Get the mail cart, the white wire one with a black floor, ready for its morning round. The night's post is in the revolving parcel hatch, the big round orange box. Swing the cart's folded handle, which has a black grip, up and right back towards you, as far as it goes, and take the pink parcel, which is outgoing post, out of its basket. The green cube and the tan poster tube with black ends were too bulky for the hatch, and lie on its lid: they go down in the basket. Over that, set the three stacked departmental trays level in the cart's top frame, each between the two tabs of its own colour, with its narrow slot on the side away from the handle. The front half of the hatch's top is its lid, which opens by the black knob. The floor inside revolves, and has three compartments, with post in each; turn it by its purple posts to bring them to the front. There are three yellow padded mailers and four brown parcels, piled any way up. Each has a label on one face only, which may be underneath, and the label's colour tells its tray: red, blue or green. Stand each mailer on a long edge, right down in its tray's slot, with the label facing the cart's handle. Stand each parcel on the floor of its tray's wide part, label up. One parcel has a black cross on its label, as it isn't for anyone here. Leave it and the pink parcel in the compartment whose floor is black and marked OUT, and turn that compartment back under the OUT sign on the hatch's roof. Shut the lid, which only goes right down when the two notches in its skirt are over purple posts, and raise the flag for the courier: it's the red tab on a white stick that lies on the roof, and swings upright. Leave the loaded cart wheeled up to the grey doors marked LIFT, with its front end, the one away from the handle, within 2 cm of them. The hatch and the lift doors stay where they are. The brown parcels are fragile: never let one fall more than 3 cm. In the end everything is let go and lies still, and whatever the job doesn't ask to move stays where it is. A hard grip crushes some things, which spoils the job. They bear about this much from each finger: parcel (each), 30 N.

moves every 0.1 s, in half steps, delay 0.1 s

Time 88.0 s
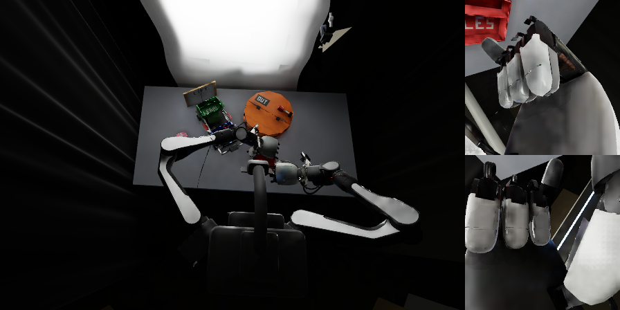C572 R564753313500600499600500496035 L542774342486587453599511489030

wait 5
L514514487500498496500
L527528477499496491500
L535542465498494488500
L539548456497494488500
L533554464495494491500
L523560477494496493500
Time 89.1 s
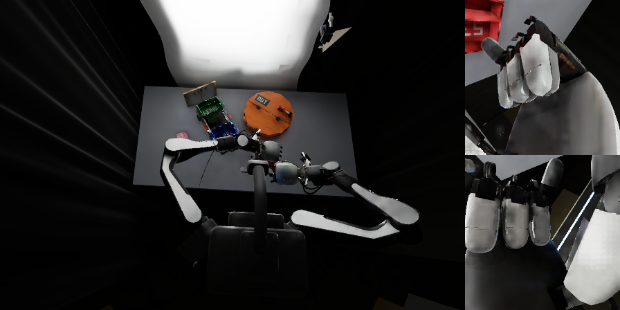C572 R564753313500600499600500496035 L549781337495589455600502493030

L511552490494498498500
L503544497493496501500
L501524503
L501508498
L502500496498500499540
